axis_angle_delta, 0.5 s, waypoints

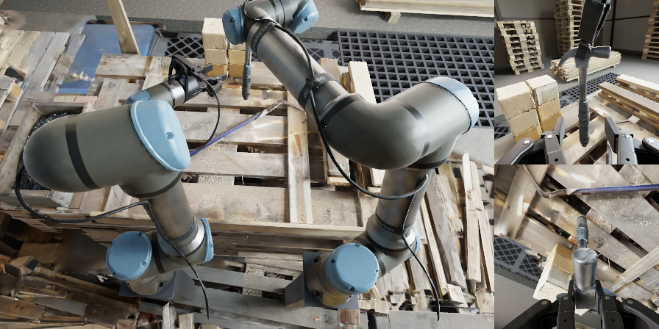R 689 16 356, 29 23 -93, -61 79 0, 26. L 572 113 294, 77 -58 -28, -61 -80 -3, 55. Camera -141 -6 988, 48 0 -88, 5 -100 2

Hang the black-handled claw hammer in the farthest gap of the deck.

right position: 3.4 -4.2 -1.0; rotation: 0.00 0.00 -1.00 22.0; gripper: 0.0
left position: -4.7 2.9 -1.5; rotation: 0.68 0.71 -0.16 22.8; gripper: 5.5
